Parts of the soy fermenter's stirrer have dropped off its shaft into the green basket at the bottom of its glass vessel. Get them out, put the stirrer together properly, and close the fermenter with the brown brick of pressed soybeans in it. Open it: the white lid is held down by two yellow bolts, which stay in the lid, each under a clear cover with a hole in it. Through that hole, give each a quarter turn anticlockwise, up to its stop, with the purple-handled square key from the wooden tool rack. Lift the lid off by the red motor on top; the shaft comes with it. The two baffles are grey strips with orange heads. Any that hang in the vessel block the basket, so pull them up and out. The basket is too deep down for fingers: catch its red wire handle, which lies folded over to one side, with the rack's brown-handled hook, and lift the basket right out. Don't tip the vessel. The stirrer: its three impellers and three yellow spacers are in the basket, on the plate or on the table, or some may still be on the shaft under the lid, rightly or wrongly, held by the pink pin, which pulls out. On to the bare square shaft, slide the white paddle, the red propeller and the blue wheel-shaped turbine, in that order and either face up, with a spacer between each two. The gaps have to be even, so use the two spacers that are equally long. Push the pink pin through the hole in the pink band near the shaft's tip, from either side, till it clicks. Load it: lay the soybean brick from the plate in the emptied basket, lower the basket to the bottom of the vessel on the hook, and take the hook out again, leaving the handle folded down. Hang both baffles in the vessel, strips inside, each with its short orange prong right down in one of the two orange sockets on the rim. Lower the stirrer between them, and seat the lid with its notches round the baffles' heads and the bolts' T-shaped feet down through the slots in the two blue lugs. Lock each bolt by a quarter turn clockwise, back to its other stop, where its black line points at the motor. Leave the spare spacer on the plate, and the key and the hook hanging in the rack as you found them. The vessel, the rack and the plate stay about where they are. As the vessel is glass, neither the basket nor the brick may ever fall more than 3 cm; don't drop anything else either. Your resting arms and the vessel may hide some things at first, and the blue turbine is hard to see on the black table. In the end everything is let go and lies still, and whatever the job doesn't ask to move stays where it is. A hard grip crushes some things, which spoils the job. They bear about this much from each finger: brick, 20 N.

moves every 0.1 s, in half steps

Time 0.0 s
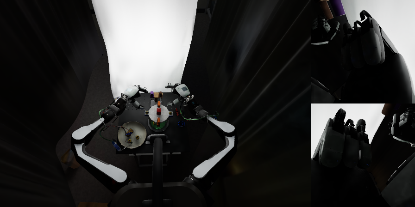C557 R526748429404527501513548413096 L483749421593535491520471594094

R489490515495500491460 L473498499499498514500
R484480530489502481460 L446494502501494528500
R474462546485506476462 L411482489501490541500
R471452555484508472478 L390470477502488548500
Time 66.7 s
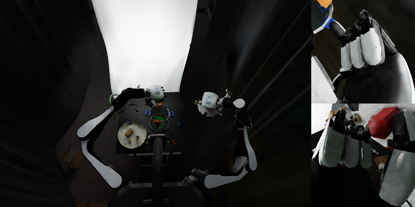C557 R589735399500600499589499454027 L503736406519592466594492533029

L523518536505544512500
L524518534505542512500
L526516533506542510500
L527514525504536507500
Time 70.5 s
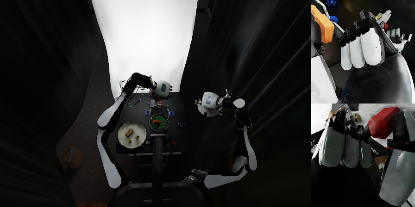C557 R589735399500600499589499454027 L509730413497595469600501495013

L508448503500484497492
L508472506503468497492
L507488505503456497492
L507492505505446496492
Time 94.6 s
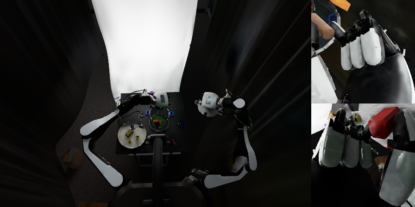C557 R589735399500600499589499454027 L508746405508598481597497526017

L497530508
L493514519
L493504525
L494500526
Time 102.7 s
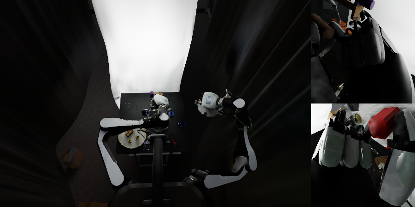C557 R589735399500600499589499454027 L505750401515598511507488599017

L504502526
L505496527
L503486516
L504480505
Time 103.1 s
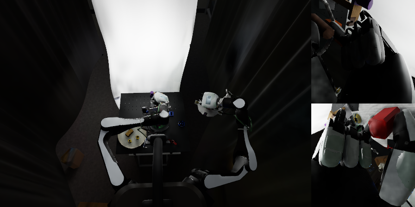C557 R589735399500600499589499454027 L505749405515598511508488599017

L503470500
L502464496
L503456495494500500490
L506450492490500501490
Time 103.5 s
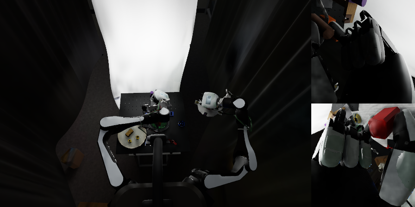C557 R589735399500600499589499454027 L505743404513599507508492599017

L512450487489500499490
L516454481489500499490
L516462476489496499490
L517468474492492499490
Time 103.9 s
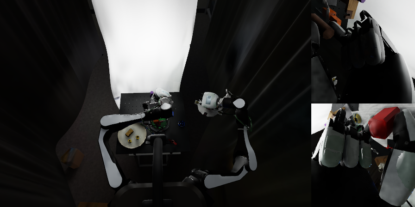C557 R589735399500600499589499454027 L507736399514599498505501600017

L512470484497482500490
L509466495500476500490
L508474501501484502490
L508486501
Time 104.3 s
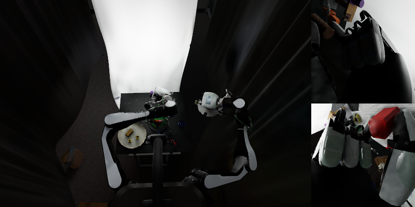C557 R589735399500600499589499454027 L508732398514599498493503600017

L507494499
L503496500
L501496502
L500496503
L501496502
L501496502
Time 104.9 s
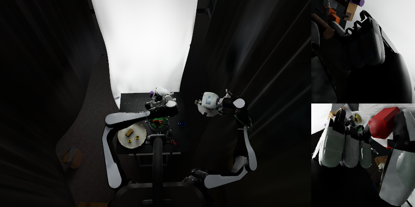C557 R589735399500600499589499454027 L508732398513599498493503600017

hold
hold
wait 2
L499480498503504497490
L496460495505506496490
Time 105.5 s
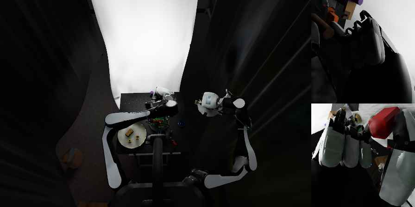C557 R589735399500600499589499454027 L509731398513599499494502600017

L497438497505510496490
L497428497505510496490
L501414502503512495490
L503404503502514496490
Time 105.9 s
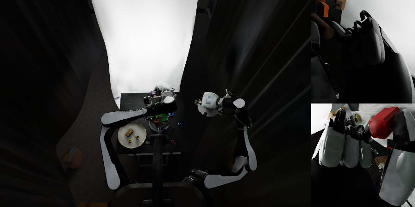C557 R589735399500600499589499454027 L509715397514599499504501600017

L504396505502516496490
L505394506503514497490
L497396508502512496490
L492398509502512496490
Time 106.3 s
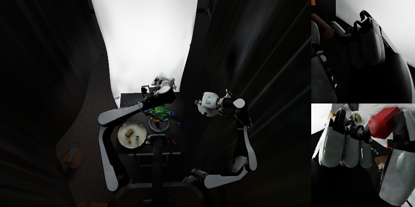C557 R589735399500600499589499454027 L507696398514599497514501599017

L465408520503508495490
L441418527503504495490
L417452535
L398480544499500496490
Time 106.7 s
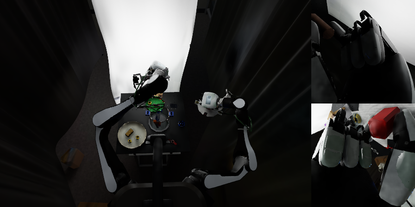C557 R589735399500600499589499454027 L500682401514599499520498598017

L388500544
L385506544498500494490
L386518543499502493490
L389530543499500493490
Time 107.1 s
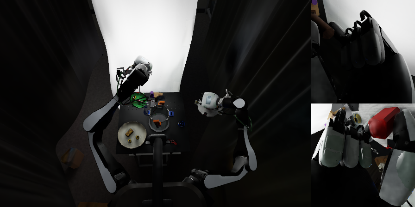C557 R589735399500600499589499454027 L480682409513599498523499597017

L401556535498500494490
L413578531498500494490
L435600522
L454616514
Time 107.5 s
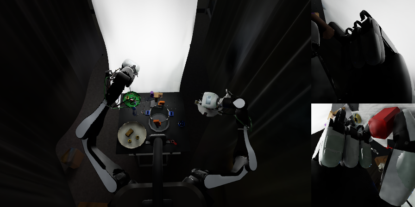C557 R589735399500600499589499454027 L464693416516599498523498597017

L463622509
L470620505
L471616504
L471614504498502501490
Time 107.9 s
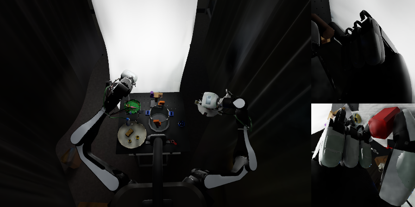C557 R589735399500600499589499454027 L459718418516599497523499597017

L479600503
L484586500
L492568497
L496558495
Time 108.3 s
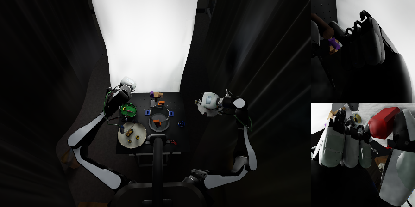C557 R589735399500600499589499454027 L456733418515599497523499597017

L500544497
L502534499
L502518499
L500508497
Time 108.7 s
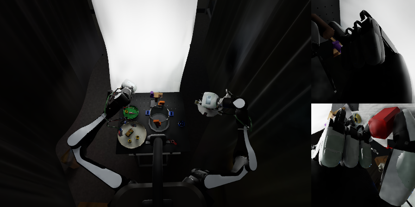C557 R589735399500600499589499454027 L456738418515599497524499597017

L502504499
L503504497
L503504497
L503504497
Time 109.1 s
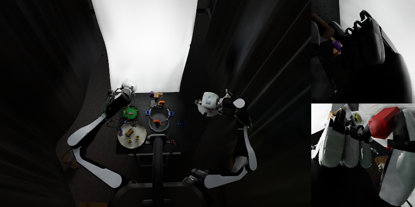C557 R589735399500600499589499454027 L457737418515599497524499597017

L502504499
L502502499
L502508514
L502514530500500497490
L502522538
L504526539
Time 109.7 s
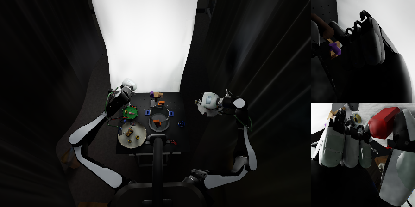C557 R589735399500600499589499454027 L456740423517599498524498597017

L506532532
L508536528
L507538520
L505540515
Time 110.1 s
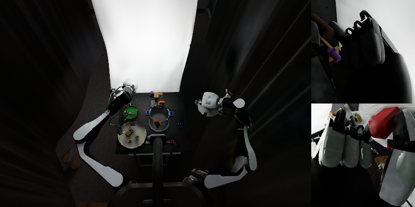C557 R589735399500600499589499454027 L458746428517599498524498597017

L502538506
L500536500
L499522498
L499510498
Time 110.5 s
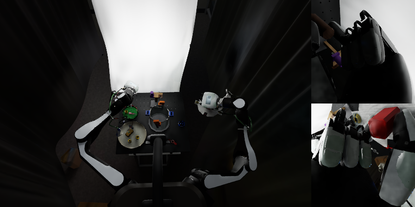C557 R589735399500600499589499454027 L458752428517599497524499597017

L498502494
L495500485
L494500481
L493502480
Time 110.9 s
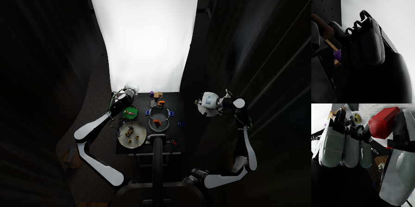C557 R589735399500600499589499454027 L459752426517599498525498597017

L487502479
L486500478
L488490486
L490478495
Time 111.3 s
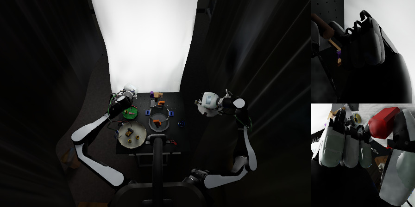C557 R589735399500600499589499454027 L457751423516599497525499597017

L493462498
L497450500
L498440501
L498436501
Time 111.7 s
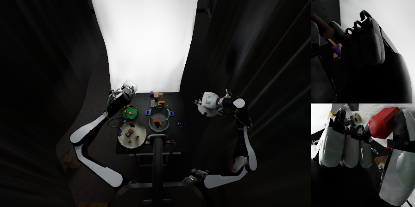C557 R589735399500600499589499454027 L457742423515599497525499597017

L498458501
L498484501
hold
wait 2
L502484499
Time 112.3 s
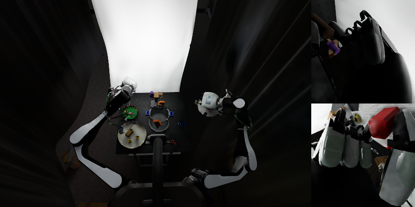C557 R589735399500600499589499454027 L457738423516599497524499597017

L503466497500502500490
L523472499514512498490
L540488500524518495490
L570508492529536494490
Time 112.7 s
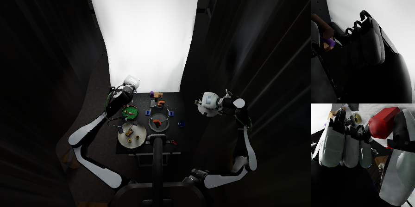C557 R589735399500600499589499454027 L463733424519598508533486593017

L587518488533550495490
L598524484526560493490
L601528482519564494490
L591522490510560496490
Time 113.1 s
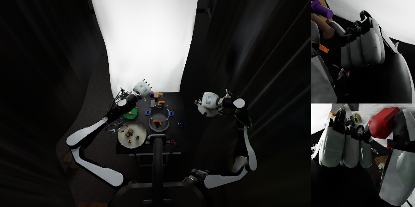C557 R589735399500600499589499454027 L483736421529594516565469569017

L588522492503558503490
L581516504495550507490
L586512510492550512490
L587506518490544516490
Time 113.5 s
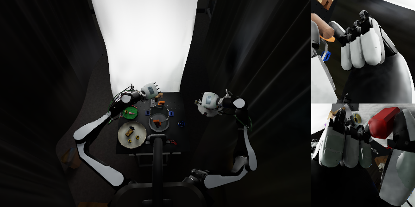C557 R589735399500600499589499454027 L495740422526597502586476544017

L585500522487538519490
L578496523486530520490
L571494521484522522490
L561506519486518517490
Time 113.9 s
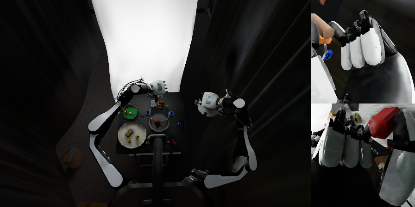C557 R589735399500600499589499454027 L504741426512599490594492532017

L554518517491516514490
L537540513495510507490
L525554510
L510544502
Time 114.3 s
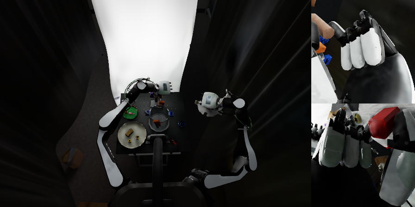C557 R589735399500600499589499454027 L512747428506599485597497524017

L503522500
L500504503
L500498503
hold
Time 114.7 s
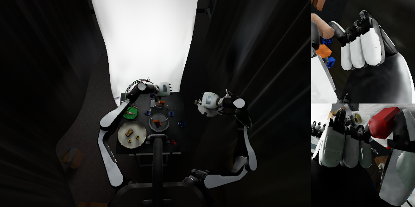C557 R589735399500600499589499454027 L511749428505599485597499525017

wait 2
L501500507
L502504511497498500490
L502506514
L506506513
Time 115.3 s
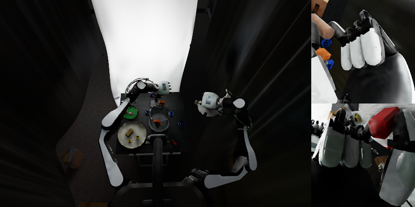C557 R589735399500600499589499454027 L510749431506599484596498527017

L508506512
L508506512
L506506513
L506506516
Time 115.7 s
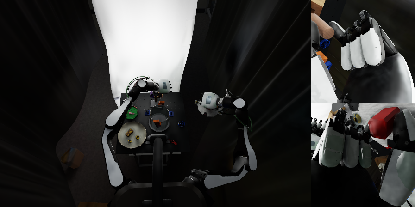C557 R589735399500600499589499454027 L511749434507599484597498526017

L505508515
L505512512
L504512505
L503508500
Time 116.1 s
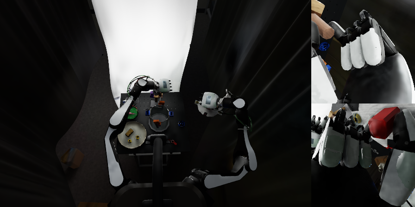C557 R589735399500600499589499454027 L512750436507599484596498527017

L502506499
L500504497
hold
hold
L500502500500500500529
